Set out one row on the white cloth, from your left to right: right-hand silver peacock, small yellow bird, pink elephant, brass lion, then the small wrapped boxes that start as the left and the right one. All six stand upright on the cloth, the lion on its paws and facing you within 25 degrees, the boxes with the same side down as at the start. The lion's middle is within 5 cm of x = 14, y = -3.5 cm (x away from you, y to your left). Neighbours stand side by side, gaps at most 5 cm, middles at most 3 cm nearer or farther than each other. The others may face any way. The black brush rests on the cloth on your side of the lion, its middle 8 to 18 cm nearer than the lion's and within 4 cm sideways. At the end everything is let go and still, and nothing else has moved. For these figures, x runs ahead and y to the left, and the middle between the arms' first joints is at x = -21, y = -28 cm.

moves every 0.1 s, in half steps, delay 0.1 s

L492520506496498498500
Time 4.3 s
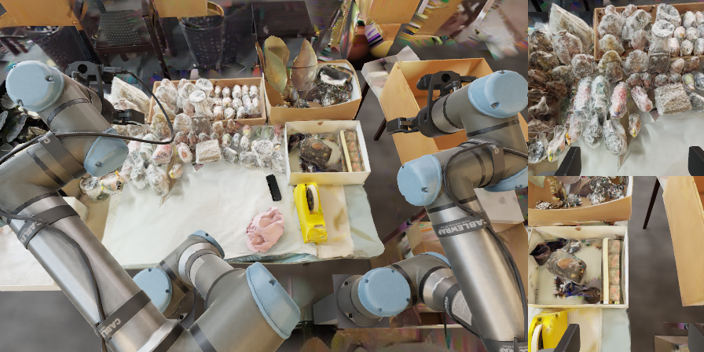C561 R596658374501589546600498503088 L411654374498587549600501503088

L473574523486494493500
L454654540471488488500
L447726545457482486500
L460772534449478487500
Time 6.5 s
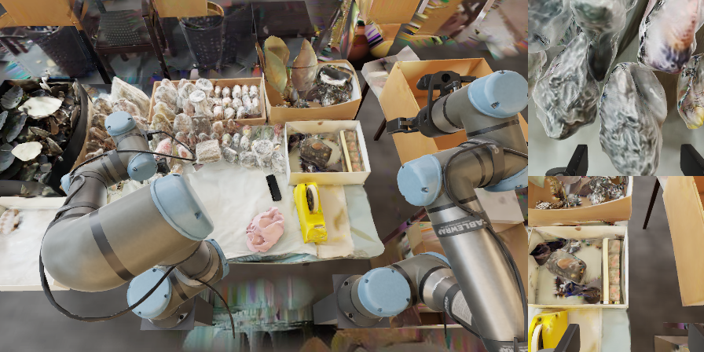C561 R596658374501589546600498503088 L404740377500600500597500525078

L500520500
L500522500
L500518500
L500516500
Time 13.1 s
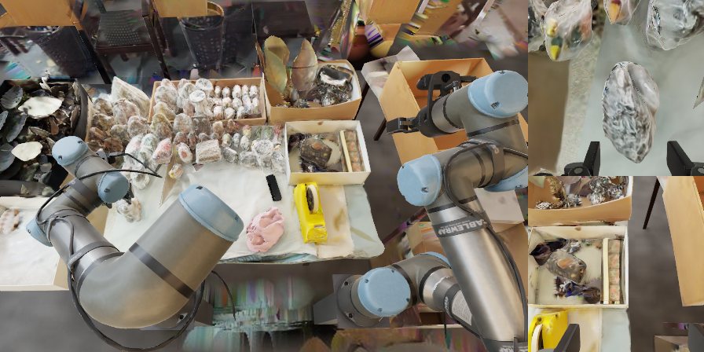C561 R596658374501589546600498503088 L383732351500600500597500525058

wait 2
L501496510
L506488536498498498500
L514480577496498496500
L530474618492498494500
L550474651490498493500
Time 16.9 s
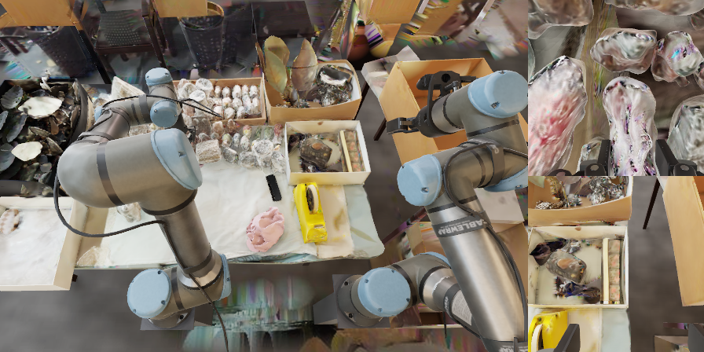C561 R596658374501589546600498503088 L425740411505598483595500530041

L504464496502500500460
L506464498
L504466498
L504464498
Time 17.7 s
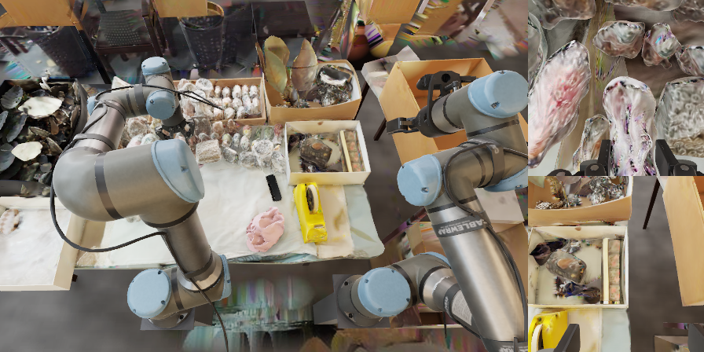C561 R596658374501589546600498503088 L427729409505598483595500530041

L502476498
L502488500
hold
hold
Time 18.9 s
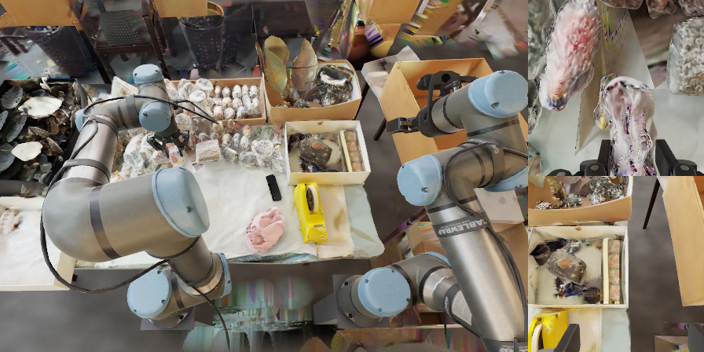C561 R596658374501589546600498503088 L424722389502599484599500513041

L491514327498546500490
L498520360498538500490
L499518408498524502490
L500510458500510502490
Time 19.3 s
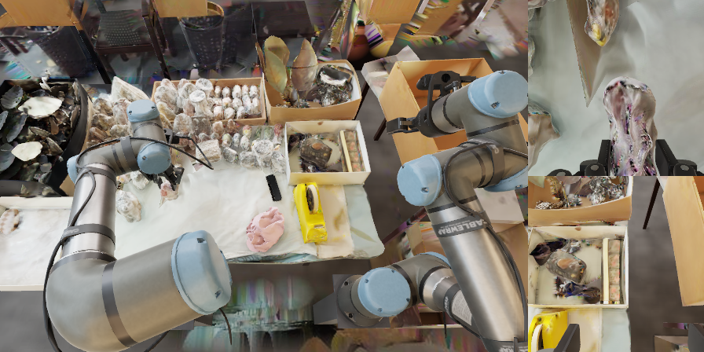C561 R596658374501589546600498503088 L423724361498598483599499487041

L499504490
hold
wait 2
L498512500500502500490
L498524498
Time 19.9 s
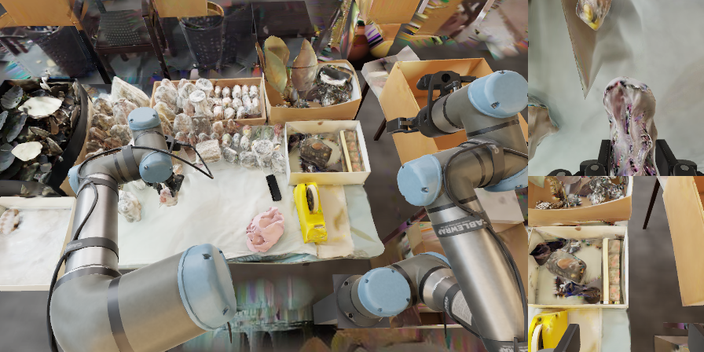C561 R596658374501589546600498503088 L423725357497598483599500484041

L498534498500504500490
L500534498
L498532498500504500490
L500532498
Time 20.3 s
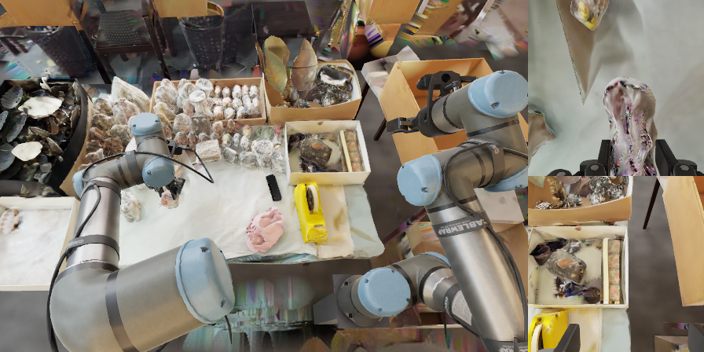C561 R596658374501589546600498503088 L423730357497599483598500482041

L498532498
L500534498500502500490
L498534498
L500534498
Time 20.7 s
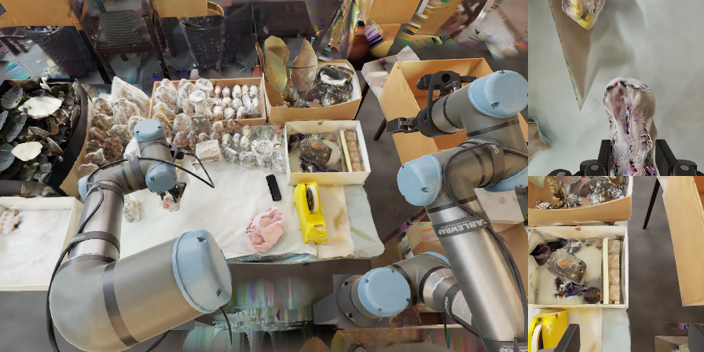C561 R596658374501589546600498503088 L423736357496599483598500481041

L498526498
L500520498
L500512500
L500508500
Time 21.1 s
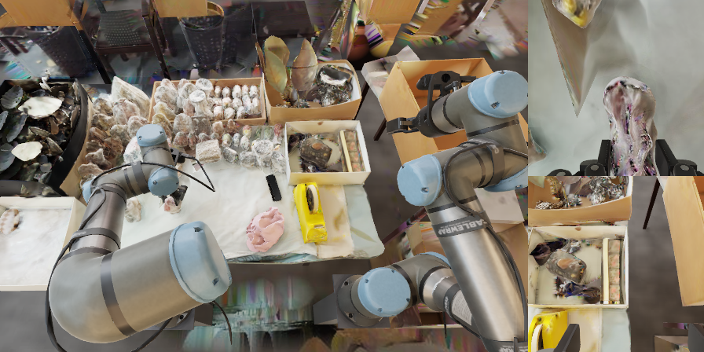C561 R596658374501589546600498503088 L423741357496599483598500481041

L500504500500502500514
L500502498500502500513
L500490502500502500513
L500476504498500500508
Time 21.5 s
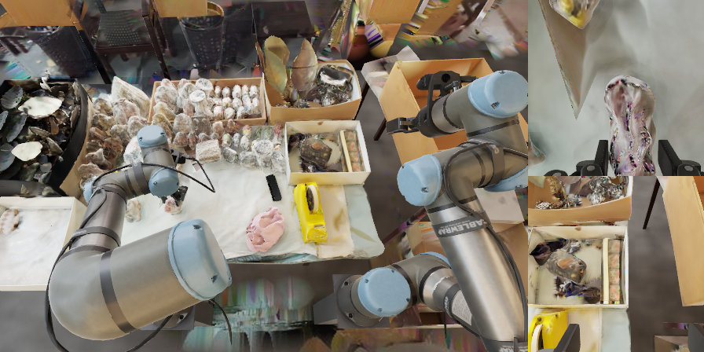C561 R596658374501589546600498503088 L423741357496599483598500480049

L500478504
L502476504500500500515
L502476504502500500515
L502466506500500500515
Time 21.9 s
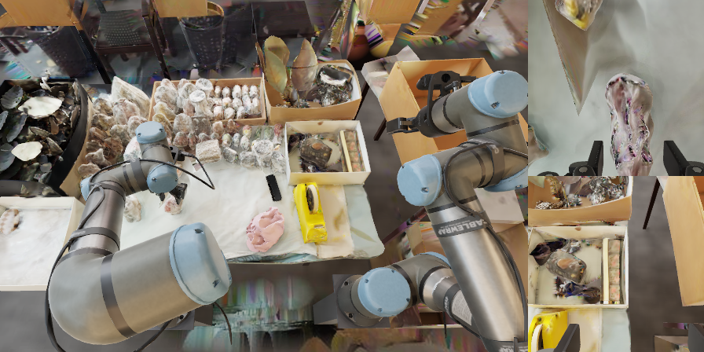C561 R596658374501589546600498503088 L423738357496598483598500480060

L502466506
L502466506
L502466506
L500478504
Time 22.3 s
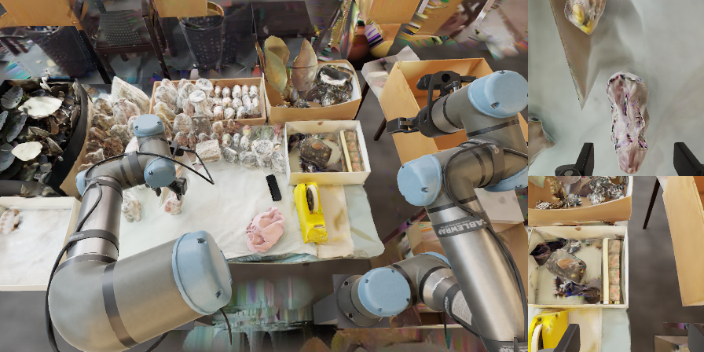C561 R596658374501589546600498503088 L423732358497598482598500480069

L500488504
hold
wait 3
L499502514504496500500
L493512552510482501500
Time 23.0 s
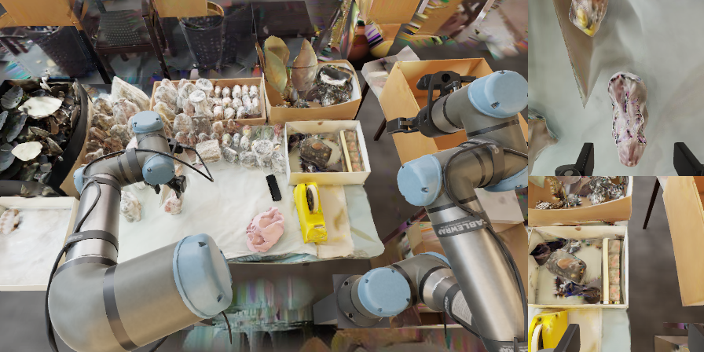C561 R596658374501589546600498503088 L423730359496598483598500480069

L486522601518464501500
L482534639520450501500
L484540647522448499500
L487542631520454499500
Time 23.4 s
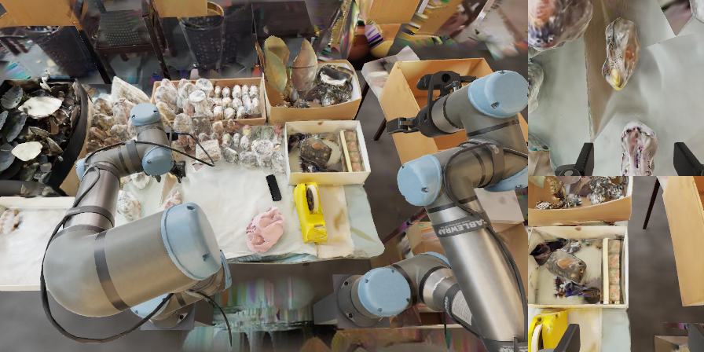C561 R596658374501589546600498503088 L421734377499600492600502503069

L491530590514468499500
L496516542506484498500
L499504510
hold
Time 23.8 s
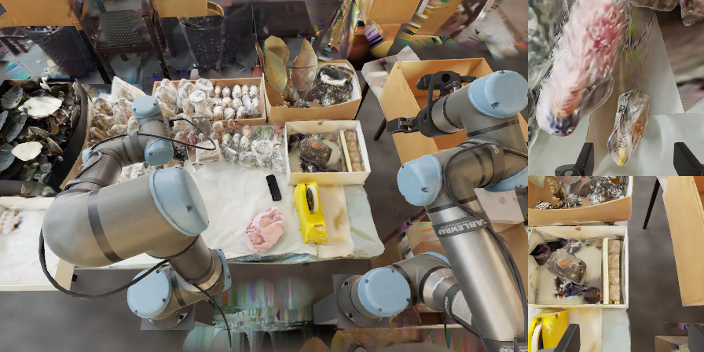C561 R596658374501589546600498503088 L419739391500600500598500521069

hold
hold
L500512500
L500524500
L500534498
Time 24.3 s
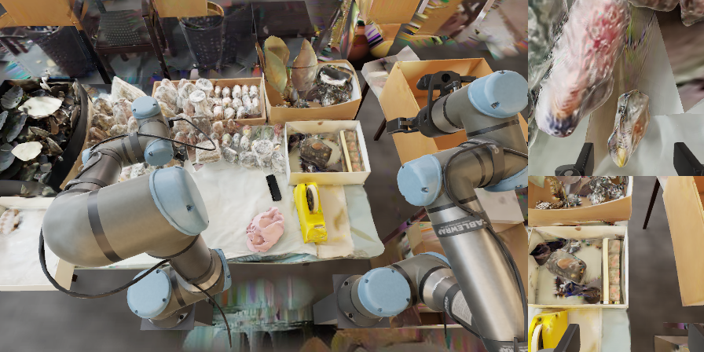C561 R596658374501589546600498503088 L419740391500600500598500521069

L500534498500498500500
L500534498
L500534500
L500534500
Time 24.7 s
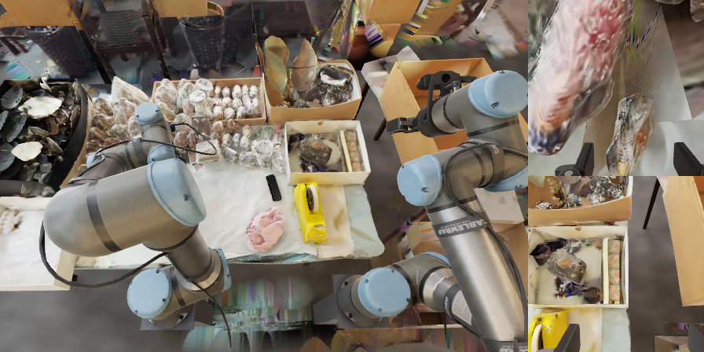C561 R596658374501589546600498503088 L419746391500600500598500522069

L500534500
L500534500
L500532498
L500524498
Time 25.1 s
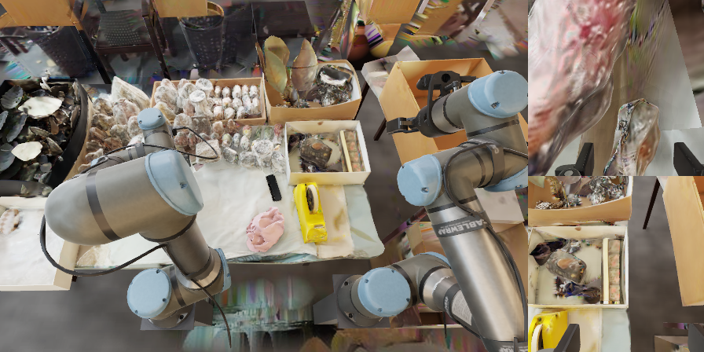C561 R596658374501589546600498503088 L419751391500600500598500522069

L500518498
L500518500
L500512500
L500506500
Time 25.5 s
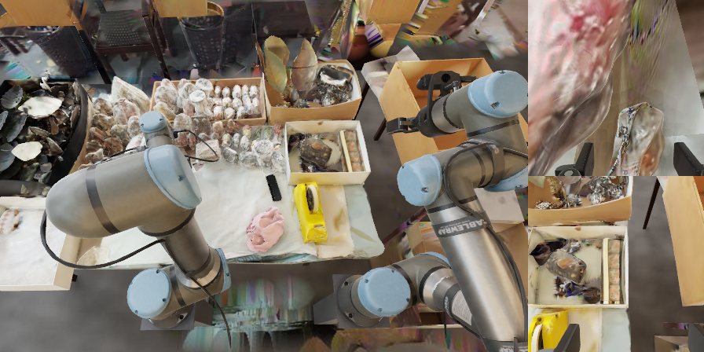C561 R596658374501589546600498503088 L419755391500600500598500522069

L500498500500500500460
L500498500500500500460
L500486500500500500460
L500476500500500500460
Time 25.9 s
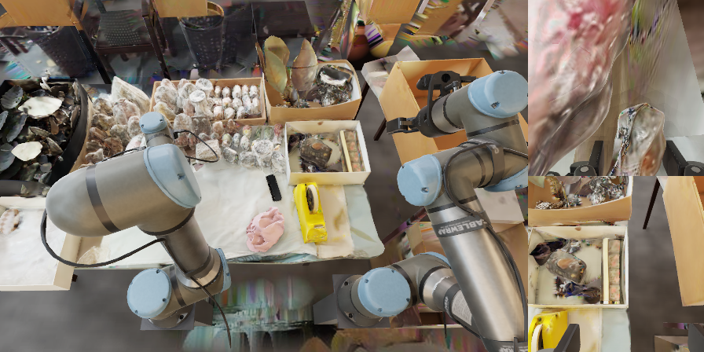C561 R596658374501589546600498503088 L419755391500600500598500522048

L500466502500500500460
L500468502500500500460
L500468502500500500461
L500468500500500500461
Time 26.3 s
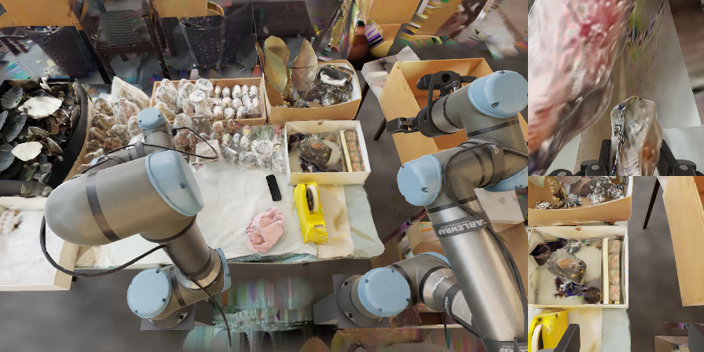C561 R596658374501589546600498503088 L419750391500600500598500522040

L500478502
L500488502
hold
hold
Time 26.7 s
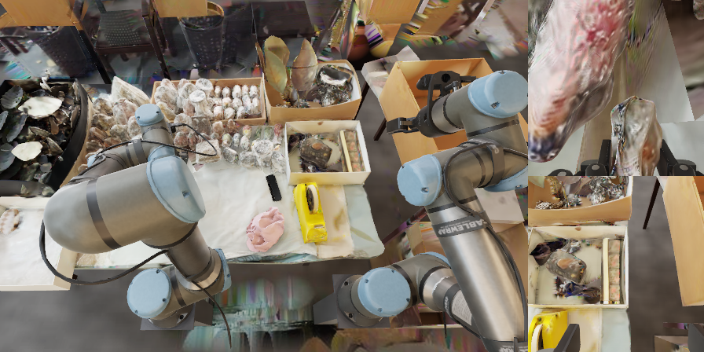C561 R596658374501589546600498503088 L419746391500600500598500522040

hold
L494498492500492500490
L480494467500474500490
L462490430500448500490
L449488399500426500490
L450492381500414500490
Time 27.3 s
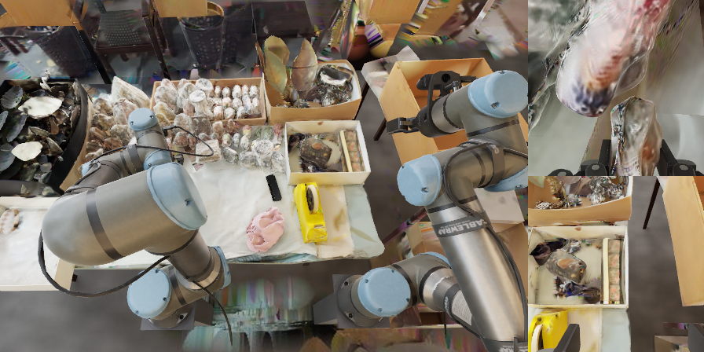C561 R596658374501589546600498503088 L415745384500600500591500541040

L459498378500410500490
L470504386500416500490
L481506409500430500490
L491506441500454500490
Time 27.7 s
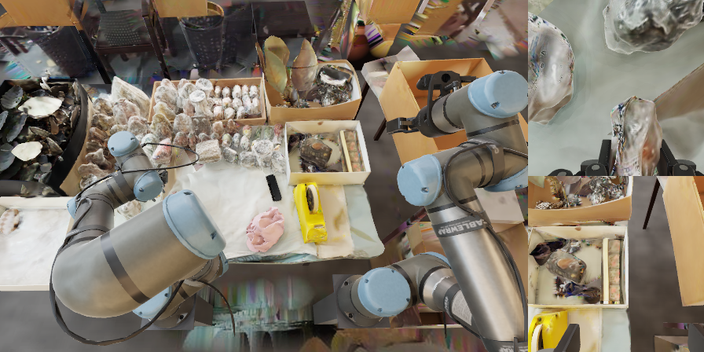C561 R596658374501589546600498503088 L408745363500600500558500582040

L497504474500478500490
L500502492500494500490
hold
hold
